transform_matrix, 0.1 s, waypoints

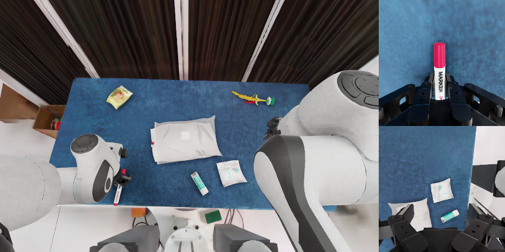R 323 -243 313, -2 -1 -100, -100 -1 2, 85. L 280 253 20, -22 -1 -98, -15 -99 4, 16. Camera 193 -12 860, 36 -2 -93, -1 -100 1
right matrix: 0.006 -1.000 -0.018 0.323 -1.000 -0.006 -0.007 -0.243 0.007 0.018 -1.000 0.313; gripper: 0.085
left matrix: 0.965 -0.147 -0.217 0.280 -0.151 -0.988 -0.006 0.253 -0.213 0.039 -0.976 0.020; gripper: 0.016

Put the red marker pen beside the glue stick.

left matrix: 0.977 -0.038 -0.208 0.283 -0.044 -0.999 -0.028 0.234 -0.207 0.037 -0.978 0.078; gripper: 0.000
